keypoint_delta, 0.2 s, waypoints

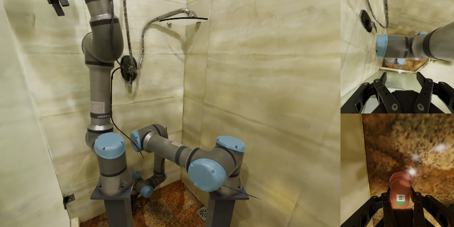R -284 1080 829, -16 98 -12, 62 0 -78, 53. L -354 -133 604, 28 96 7, 66 -15 -74, 87. Camera 1112, 0 35 94, 100 -1 0

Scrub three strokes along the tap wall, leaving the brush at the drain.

R475500486525500467475500529 L500499500501500498501501499
